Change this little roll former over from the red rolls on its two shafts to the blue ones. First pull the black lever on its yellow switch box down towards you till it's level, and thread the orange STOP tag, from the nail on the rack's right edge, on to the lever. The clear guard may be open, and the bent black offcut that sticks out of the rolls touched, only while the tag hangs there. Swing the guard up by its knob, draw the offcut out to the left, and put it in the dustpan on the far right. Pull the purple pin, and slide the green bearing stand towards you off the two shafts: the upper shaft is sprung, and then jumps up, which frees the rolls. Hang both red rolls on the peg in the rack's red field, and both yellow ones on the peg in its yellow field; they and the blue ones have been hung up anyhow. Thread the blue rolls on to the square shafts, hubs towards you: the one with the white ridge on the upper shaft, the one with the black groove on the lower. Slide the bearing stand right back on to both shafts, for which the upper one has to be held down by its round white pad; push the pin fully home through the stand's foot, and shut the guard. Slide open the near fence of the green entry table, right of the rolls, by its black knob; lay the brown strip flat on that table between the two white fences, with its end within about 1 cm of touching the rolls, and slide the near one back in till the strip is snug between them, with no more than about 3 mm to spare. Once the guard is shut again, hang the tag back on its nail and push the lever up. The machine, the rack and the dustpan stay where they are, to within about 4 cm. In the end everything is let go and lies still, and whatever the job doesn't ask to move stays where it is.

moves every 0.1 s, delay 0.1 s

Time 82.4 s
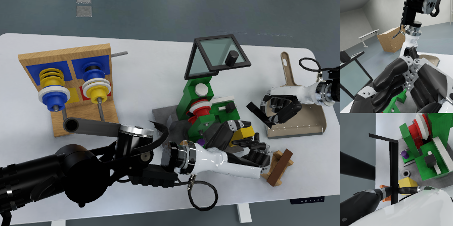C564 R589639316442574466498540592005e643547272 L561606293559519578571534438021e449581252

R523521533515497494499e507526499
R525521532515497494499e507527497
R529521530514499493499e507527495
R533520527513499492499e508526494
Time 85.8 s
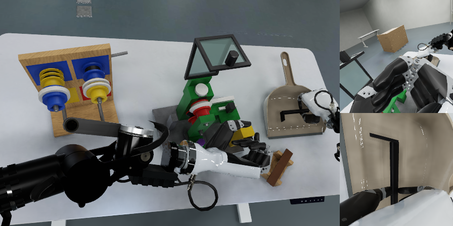C564 R649677343493597524483475595005e648591258 L561606293559519578571534438021e449581252

R497509501
R497506500
R499503500500500500531
R499502500500500500531
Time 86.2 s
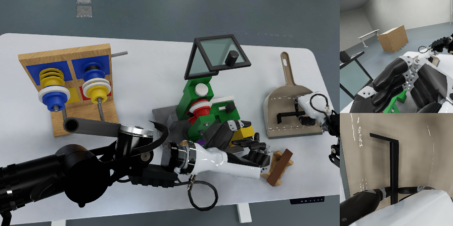C564 R648680343493597524483475595008e645594258 L561606293559519578571534438021e449581252

R499500500500500500518
R499500500500500501505
hold
hold
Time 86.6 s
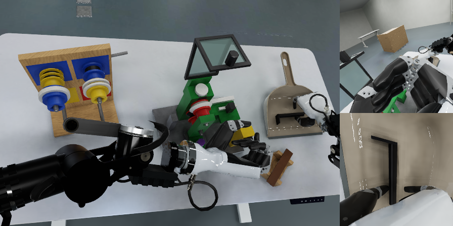C564 R648681343493597525483475595027e645594258 L561606293559519578571534438021e449581252

hold
R499488500
R499475500
R503467502
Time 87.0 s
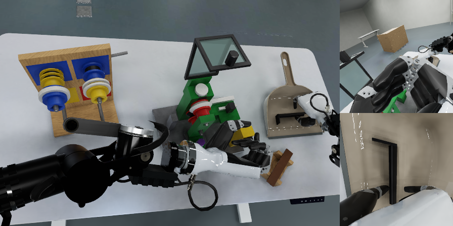C564 R647678342492597524483475595027e647592258 L561606293559519578571534438021e449581252

R504467502
R502480501
R502492501
hold
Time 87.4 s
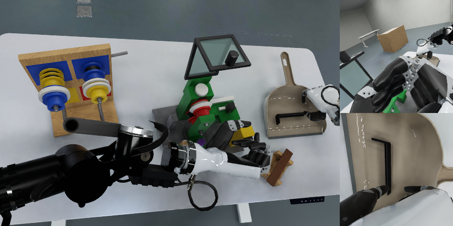C564 R648668343492597525483474595027e654585256 L561606293559519578571534438021e449581252

hold
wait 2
L500506505497497499500e502504500
L499522515489491498500e507513499
L496548525478483498500e513525496
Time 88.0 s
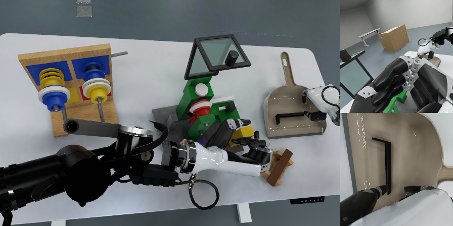C564 R648668343492597525483475595027e654585256 L560608295557521580574530440021e450582252

L493571527470477498500e519534493
L491590518465474499500e523538489
L489598504464474501500e525538485
L490595490466476503500e525534483
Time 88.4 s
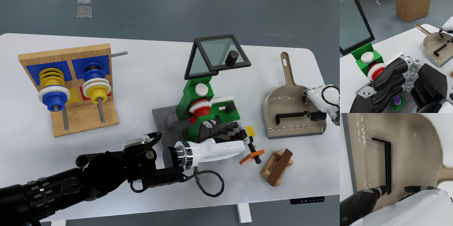C564 R648668343492597525483474595027e654584256 L556637306529556578592507461021e457594249

L492578481472482503500e521527485
L497549482482490501500e514517489
L500522489492495500500e506505497
L502507494e501497505
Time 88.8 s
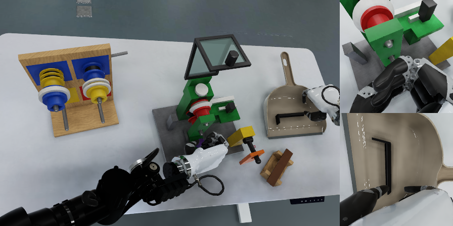C564 R648668343492597525483474595027e654584256 L552663302511579560598501482021e464604243

L501502497e499494508
L501501498e499494508
L501501498e499494509
Le499494509
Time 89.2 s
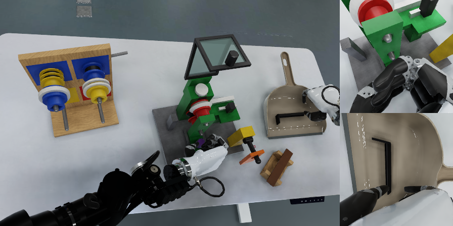C564 R648668343492597525483474595027e654584256 L553664301510580559598500483021e465605242

Le499493509
Le499493509
Le499493509
L501504502500500500519
L501508505500500500519
L501511508500500500510
L501510510e513511492
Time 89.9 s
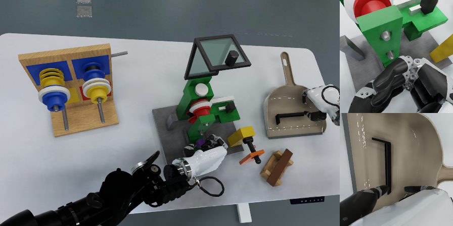C564 R648668343492597525483474595027e654584256 L553667302511580559598500483036e466606242

L501506507e511512488
L502512498
L501510503
L500506505
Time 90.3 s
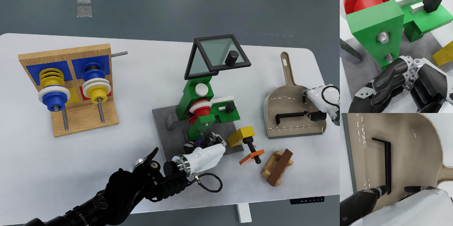C564 R648668343492597525483474595027e654584256 L553670304511580559598500483037e470609239

L501502505e509507491
L501502504e509509489
L502507496498500500469
L500503498499500501469
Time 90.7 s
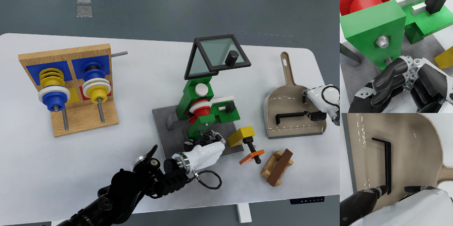C564 R648668343492597525483474595027e654584256 L554671306511580559598500483030e473611238

L499501500500500501490
L499501500500500500492
L499501501500500500492
L498501501500500501492
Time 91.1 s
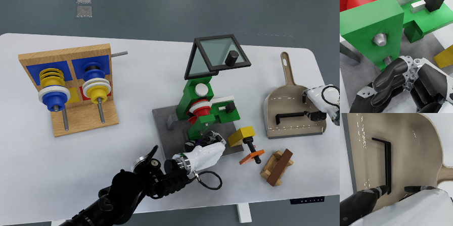C564 R648668343492597525483474595027e654584256 L554671306511580559598500482021e473611237

L499495501
L499489501
L499486501
L499485501e497503492
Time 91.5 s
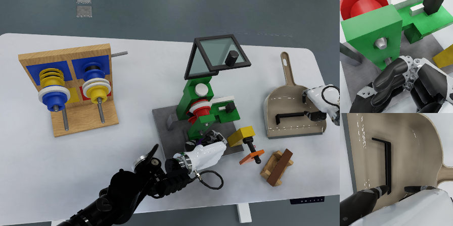C564 R648668343492597525483474595027e654584256 L554669306510580559598501482021e473611237

L499484501e499504491
L501488498
L501493499
L500497500
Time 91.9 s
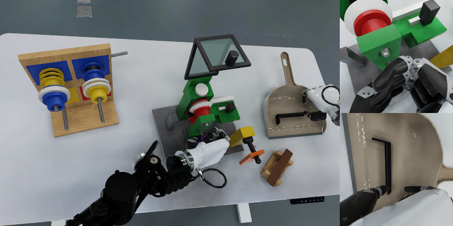C564 R648668343492597525483474595027e654584256 L554664306510580559598501482021e472612235

hold
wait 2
L507499499500502499490e501498505
L525498497499505497490e507494518
L540496497500508497490e514487533
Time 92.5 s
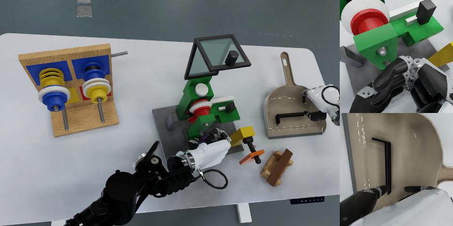C564 R648668343492597525483474595027e654584256 L556664304512581558598499480021e472611237

L542494502502509499490e519482540
L531493508503508502490e519480537
L518493511504505502490e514485525
L509497504e506490515
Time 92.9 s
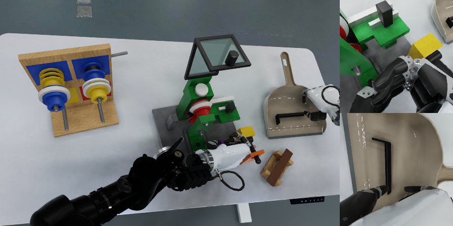C564 R648668343492597525483474595027e654584256 L570664304518580556595499470021e478606248

L503498502e501492510
L501499501e500493509
Le500493508
Le500493508
L501499501e500493508
L501499500e499493508
Le499493508
Le499493508
L500502499
L499505498
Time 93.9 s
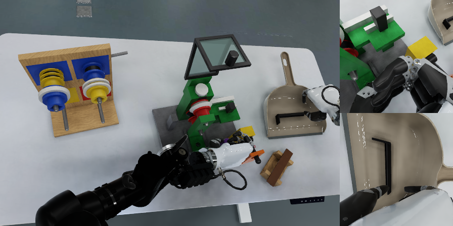C564 R648668343492597525483474595027e654584256 L571663305519580557595500468021e480606249

L498508498
L498509498e506511486
L499508498e507513484
L501512493
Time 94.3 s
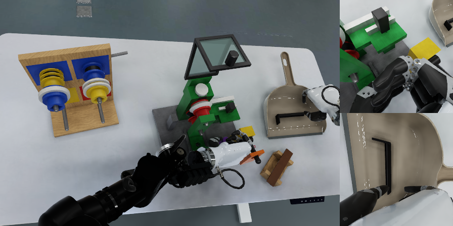C564 R648668343492597525483474595027e654584256 L571665305519579559595501468021e481607248

L502508498
L500506500
L500506500e507506492
L500505500e507507491
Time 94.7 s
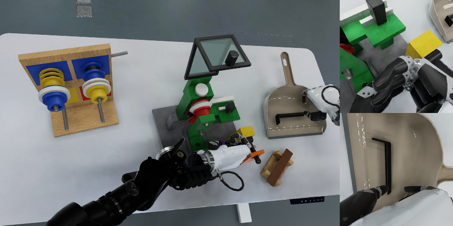C564 R648668343492597525483474595027e654584256 L571667305519579558595500468021e483609245

L500507498
L500505498
L500504499
L500504499
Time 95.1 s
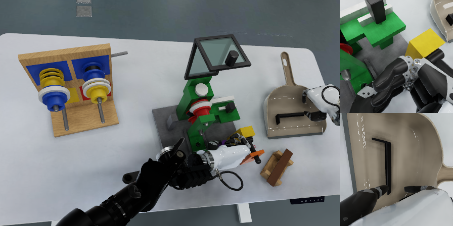C564 R648668343492597525483474595027e654584256 L571669305519580557595500468021e485610244

L499505499
L499504499
L500504500
L500504500
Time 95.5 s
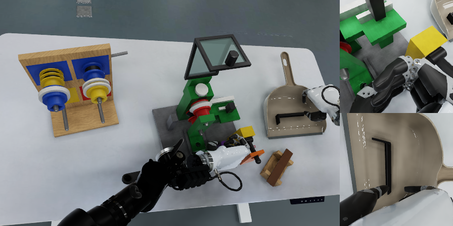C564 R648668343492597525483474595027e654584256 L571670305519580557595500469021e485610244

L499503500
L499503500
L500503500
L499503500
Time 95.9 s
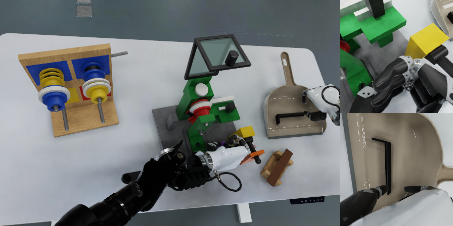C564 R648668343492597525483474595027e654584256 L571671305519580557595500469021e485609245

hold
hold
hold
hold
L499501500500500501524
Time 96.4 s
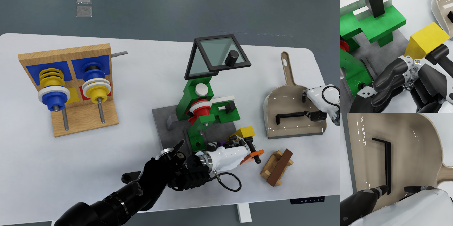C564 R648668343492597525483474595027e654584256 L571671305519580557595500468021e485609246

L499501500500500501524
L500501500500500500514
L500500500500500500505
hold
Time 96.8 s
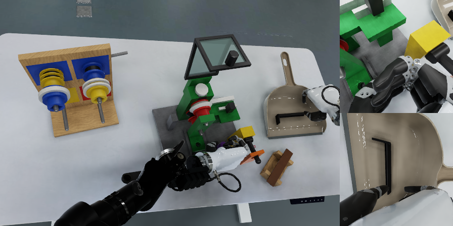C564 R648668343492597525483474595027e654584256 L571672304519580557595500468035e485609246

hold
hold
L499495497
L498490493
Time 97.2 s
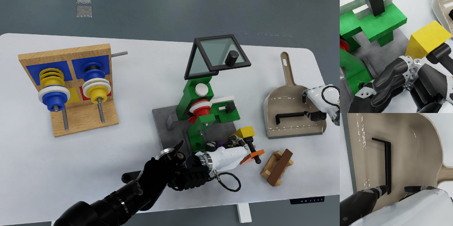C564 R648668343492597525483474595028e654584256 L571671305519580557595501468035e485609246

L498494494
L497495494e495508486
L497492492e494509483
L499497487
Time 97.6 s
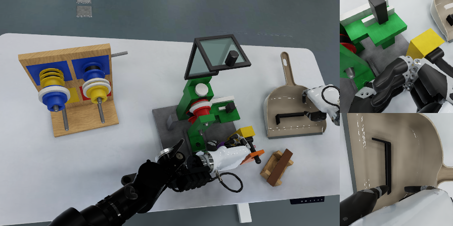C564 R648668343492597525483474595028e654584256 L570667303518579558595501469035e482610243

L497496491499499500529
L496493491499499500529
L497491489499500499514
L496493491
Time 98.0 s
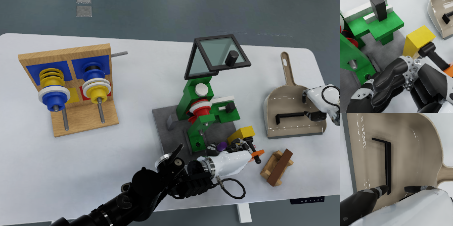C564 R648668343492597525483474595028e654584256 L570664299519580557595500469061e479611240

L497497494
L498500497e501503493
L500501499e502503494
L502502496
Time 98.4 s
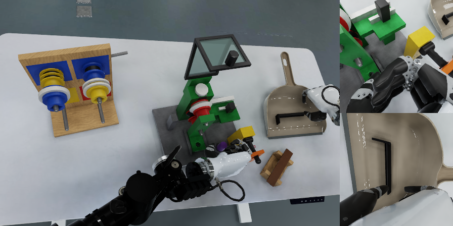C564 R648668343492597525483474595028e654584256 L568662298518580558595500469061e477612238

L501502497
L501502498
hold
hold
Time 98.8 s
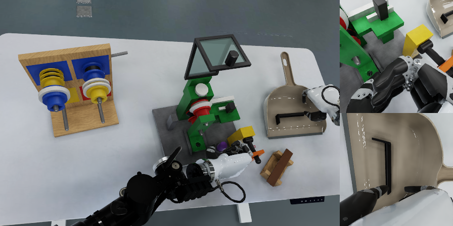C564 R648668343492597525483474595028e654584256 L569663298519580557595500469061e478612238

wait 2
L500499501e500500500
L499497503501497500500e499500500
L498494507502493500500e499500500
L497489510503490500500e498500500
L494486511503488500500e498500500
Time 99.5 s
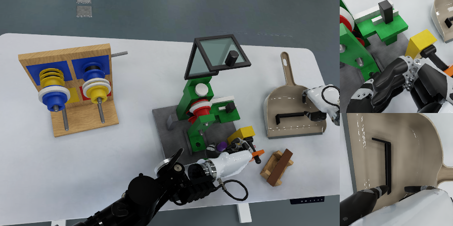C564 R648668343492597525483474595028e654584256 L568661300514579560597501476061e478612237

L492484511503487499500e497500499
L490484510503486499500e497500499
L488483509503485500500e498500499
L486483507503485500500e498500500
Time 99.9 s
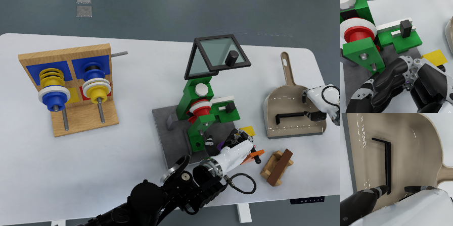C564 R648668343492597525483474595028e654584256 L564655305501576565600501497061e477612237

L485483504503486499500e497499500
L483485502503486499500e497499499
L484487501502488500500e498500499
L486489500501490500500e498500500
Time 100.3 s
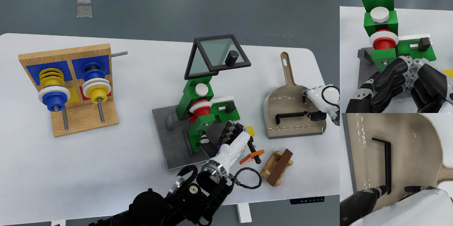C564 R648668343492597525483474595028e654584256 L558649307487574566598501518061e476612237

L489492499501493500500e499500500
L494494499501496500500e499500500
L498497499e500500500
hold
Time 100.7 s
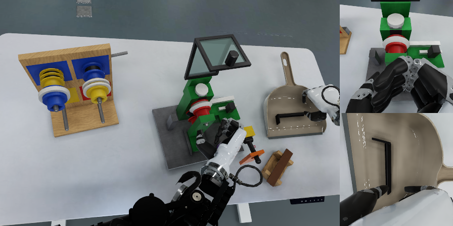C564 R648668343492597525483474595028e654584256 L554646306481573565596501527061e476612237

hold
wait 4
L499504504
L497509508
L497508507
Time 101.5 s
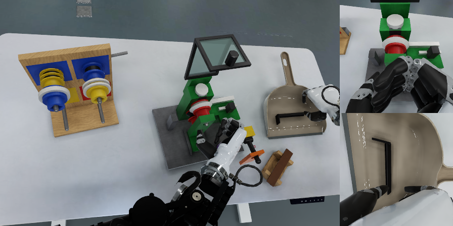C564 R648668343492597525483474595028e654584256 L554646307482573566596500527061e476612237

L497507507e505506489
L498509509501501500500e506507488
L499513501
L497509505
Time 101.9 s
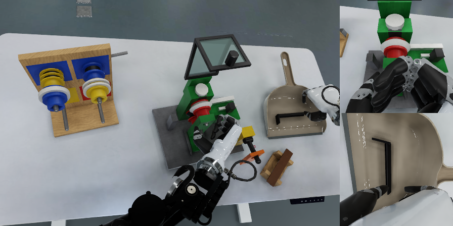C564 R648668343492597525483474595028e654584256 L553650310482572567597500526061e477614234

L497509509
L498507506
L499505506e505503496
L499507508e506503496
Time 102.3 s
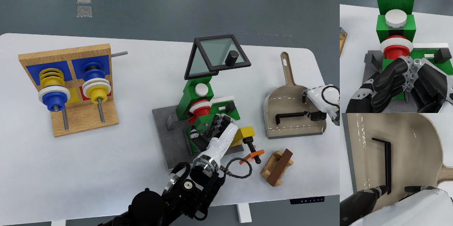C564 R648668343492597525483474595028e654584256 L552652313482572567597500526061e478614234

L499510503
L499506503
L499503502499500500465
L499501501499500500465
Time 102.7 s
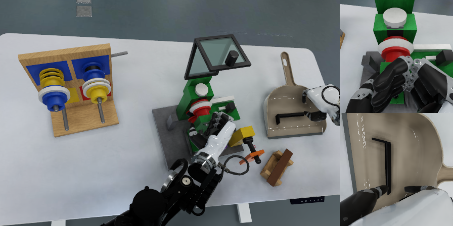C564 R648668343492597525483474595028e654584256 L551655314482572567597500526054e479614233

L500500501500500500488
L500499501500500500491
L500500501500500500491
L500500501500500500491
L501499495
L503499489
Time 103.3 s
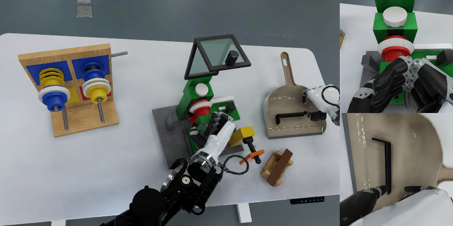C564 R648668343492597525483474595028e654584256 L551655314482573566597501526043e479615233

L504500486
L503499488
L503499488
L503499489
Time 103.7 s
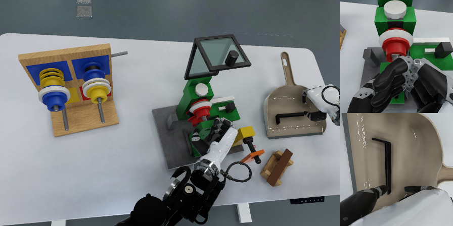C564 R648668343492597525483474595028e654584256 L553655310482573566597501526043e479615231

L502499491
L502499492
L502499493
L502499493
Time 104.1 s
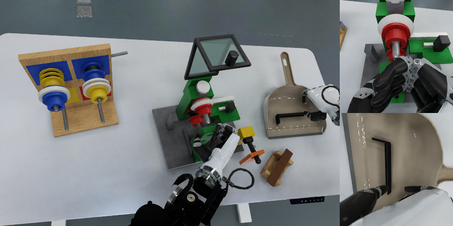C564 R648668343492597525483474595028e654584256 L554655306482573566597501526043e479616229

L502499495
L502494494
L503489492
L503488491
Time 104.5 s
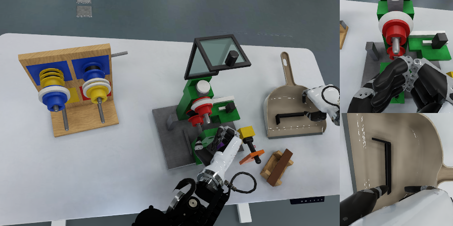C564 R648668343492597525483474595028e654584256 L554654304482573566597501526043e479616228

L502491493
L501495496
L500498498
hold
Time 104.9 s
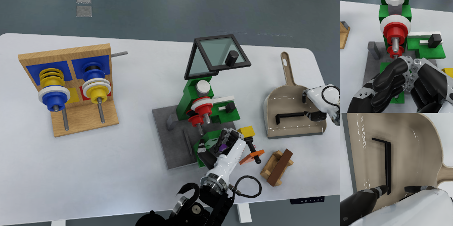C564 R648668343492597525483474595028e654584256 L555651302482573566597500526043e478616228

hold
L490499502499499500490e493499497
L464496508496498499490e476496491
L437488513496497498490e457490484
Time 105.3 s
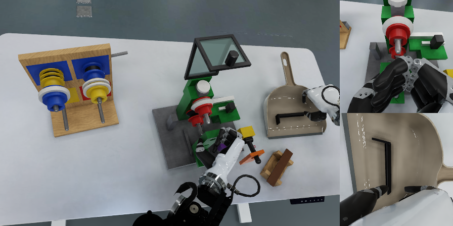C564 R648668343492597525483474595028e654584256 L552650303482574565596500527043e475615226

L424478511e447483480
L432472505500501503490e451480481
L455478500501502504490e467484486
L481492498e486492493
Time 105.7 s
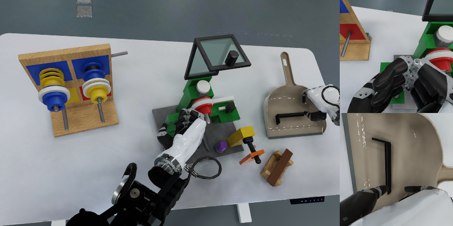C564 R648668343492597525483474595028e654584256 L526640307481575563596500528043e459610220

L495500498
hold
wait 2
L494504509e499499503
L480513530502501501490e495495512
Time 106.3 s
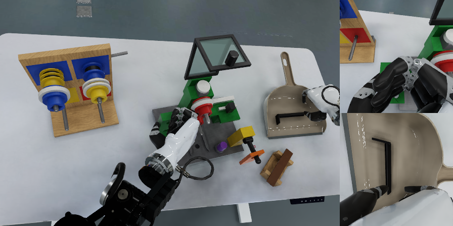C564 R648668343492597525483474595028e654584256 L523639307481575563596501527043e456608219

L464516547503500501490e492491519
L464509541e493491517
L481502520e497495509
L496500506
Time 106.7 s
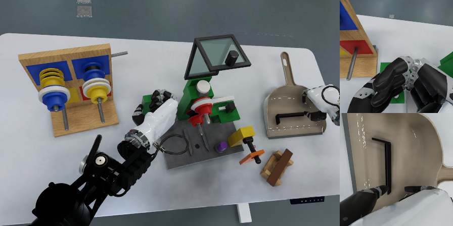C564 R648668343492597525483474595028e654584256 L512644321481574565596501527043e454606224

hold
hold
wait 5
L501506499
L500512499
